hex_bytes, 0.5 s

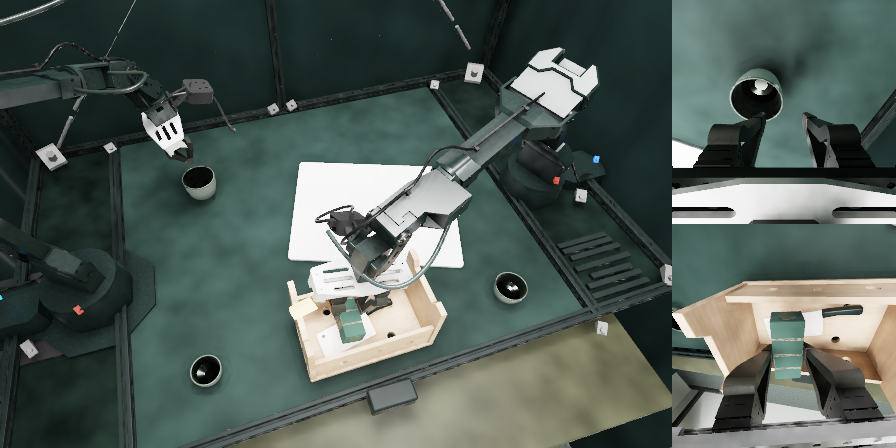R 23 615 282, -22 97 -8, 93 23 27, 34. L -309 609 631, 20 97 13, -52 -1 86, 40. Camera 705, 0 81 59, 100 -1 0

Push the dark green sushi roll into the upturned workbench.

80682F8D68008008007EB80080080080080080049F
